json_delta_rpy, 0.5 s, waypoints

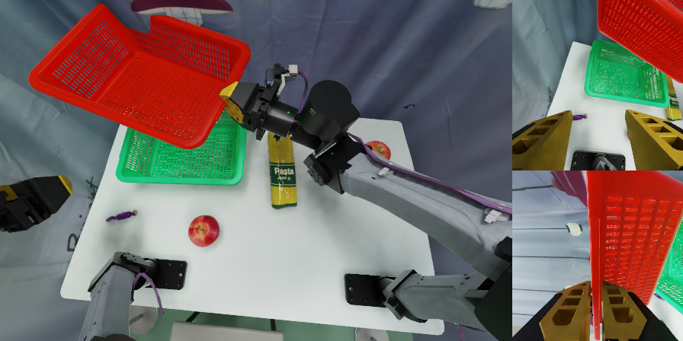R 346 88 303, 35 93 9, 2 9 -100, 8. L 165 388 281, 71 -2 -70, 16 -97 18, 59. Camera 93 6 612, 34 5 -94, 7 -100 -3

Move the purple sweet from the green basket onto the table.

{"right": {"position": {"x": 15.1, "y": -13.2, "z": -47.6}, "rotation": {"roll": -5.3, "pitch": 2.5, "yaw": 17.6}, "grip": 0.00}, "left": {"position": {"x": 9.0, "y": -13.0, "z": 32.5}, "rotation": {"roll": 11.8, "pitch": -7.8, "yaw": -14.3}, "grip": 0.65}}
